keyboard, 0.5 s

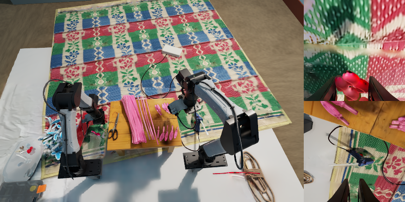R 162 781 399, 0 100 -1, -41 1 91, 13. L -353 1108 490, 15 99 3, -16 0 99, 36. Camera 1186, -1 86 51, 100 1 0

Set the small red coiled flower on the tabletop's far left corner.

R> x1 L> d1 f2 s2 x4
